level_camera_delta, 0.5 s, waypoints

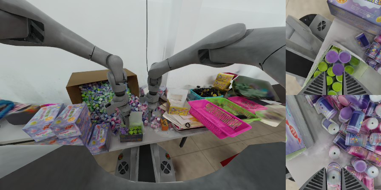R 61 504 479, -4 100 0, 33 1 94, 28. L -114 460 379, 5 100 -4, -60 6 80, 31. Base. Camera 603, 0 50 86, 100 0 0

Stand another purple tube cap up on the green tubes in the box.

R497403486499499549496 L534435505480478458510 B500500500
